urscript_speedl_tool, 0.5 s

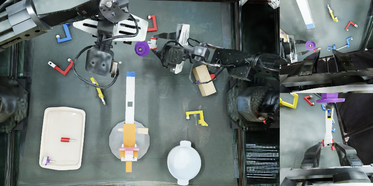R 84 612 212, -77 53 35, 5 -50 86, 40. L -38 470 178, -1 100 1, -98 -1 19, 44. Camera 699, 5 100 7, 100 -5 0

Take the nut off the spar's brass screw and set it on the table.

speedl(in_tool([0.061, -0.053, 0.093, 0.10, 0.33, 0.55]), a=5) # right
rq_move(255) # right
speedl(in_tool([0.000, -0.001, 0.000, 0.00, 0.00, 0.00]), a=5) # left
rq_move(90) # left
